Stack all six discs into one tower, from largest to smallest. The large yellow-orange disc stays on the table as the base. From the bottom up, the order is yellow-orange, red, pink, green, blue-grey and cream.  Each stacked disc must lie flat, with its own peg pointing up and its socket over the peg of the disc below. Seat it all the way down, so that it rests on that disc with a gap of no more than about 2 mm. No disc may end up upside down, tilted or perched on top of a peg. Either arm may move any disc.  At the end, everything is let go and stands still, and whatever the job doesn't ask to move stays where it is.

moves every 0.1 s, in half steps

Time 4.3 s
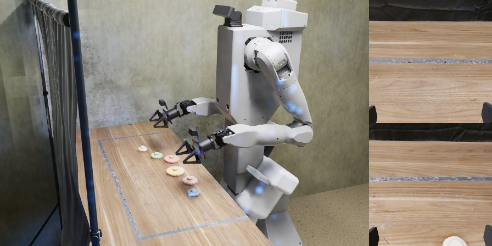C519 R454677753411534469467499594089e605668802 L494675637412533466465501593089e642668696

R506504496504490489477 L502502505505510487470
R513510494511480476477 L507506509507520475470
R519510490514474473488 L511500510506524472483
R520508486515472476500 L517500506501524473500
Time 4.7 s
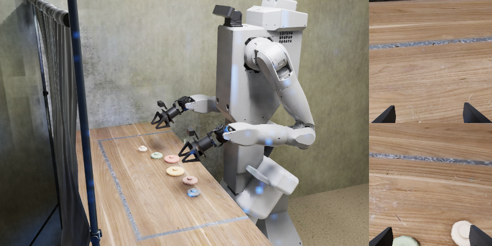C519 R458680750423550461454499589065e600668809 L496677640415549480477501597058e643669688

R531518479514472478500 L520508520504526472500
R537524475516470478500 L523512525501528473500
R546530467516470478500 L528512529499528474500
R548534468515470482500 L532516530499530474500
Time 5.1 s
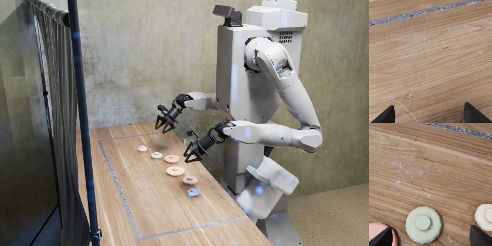C519 R466685743441566453436499577065e591667821 L501680645424565497496501600058e646667672

R529520483510482491500 L522510523499520485500e518480426
R531526484512480490500 L521512518497518486500
R541534474515474486500e433480574 L528520527497524480500
R532526477510478489500 L524518528498522482500e517432334
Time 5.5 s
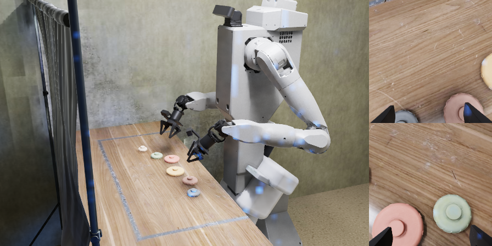C519 R474690737455573448425500566065e583665831 L504682651430571506508500600058e649662655

R529530485516478491500e376450621 L532522522493528478500e507414309
R535538481519472490500e343436624 L540528531492536474500e491398295
R535534481516474491500e356438606 L536526530494532476500e484404318
R540542483519470490500e352436592 L537530528492534476500e475404327
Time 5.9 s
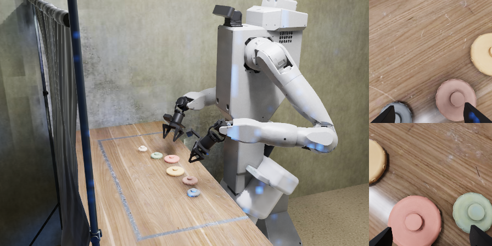C519 R479694732464577448418501557065e567659844 L507684655436576513520500598058e649653636

R534546487520470492500e357438574 L535532525492534476500e466406339
R529542489520472492500e367446557 L534534523491534478500e459412358
R519534494517478495500e391456537 L529530515492528482500e458422379
R503524499514480497500e399460526 L520528505491528484500e451426389
